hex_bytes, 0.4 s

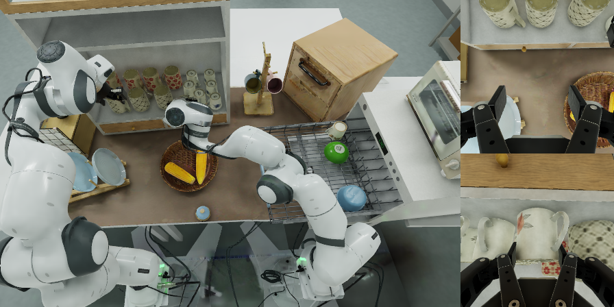R -224 928 809, -8 63 77, -99 2 -12, 59. L -444 725 626, -3 94 34, 100 -1 9, 71. Camera 1090, 0 87 49, 100 0 0

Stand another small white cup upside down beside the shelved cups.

7FD7F9805808802802C8B80080080080080080034C
